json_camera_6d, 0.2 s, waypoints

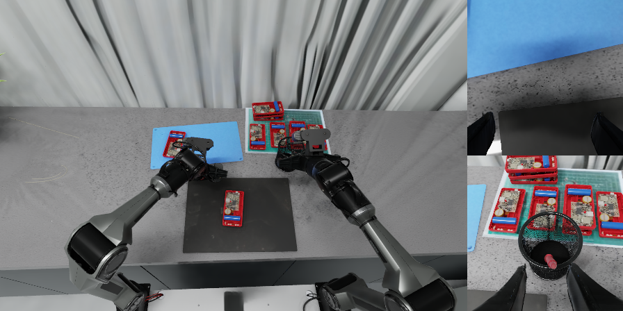R 198 -7 793, -9 -28 96, 99 -7 7, 31. L -100 48 862, 4 6 100, 99 11 -4, 80. Camera 821, 2 -56 -83
{"right": {"position": [0.198, -0.007, 0.793], "rotation": [-0.048, -0.957, -0.285, 0.995, -0.072, 0.074], "gripper": 0.031}, "left": {"position": [-0.100, 0.048, 0.862], "rotation": [0.108, -0.993, 0.057, 0.993, 0.106, -0.045], "gripper": 0.080}}

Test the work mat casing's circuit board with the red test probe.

{"right": {"position": [0.194, -0.012, 0.793], "rotation": [-0.042, -0.953, -0.301, 0.994, -0.070, 0.085], "gripper": 0.030}, "left": {"position": [-0.128, 0.022, 0.881], "rotation": [0.134, -0.989, 0.063, 0.991, 0.132, -0.039], "gripper": 0.080}}
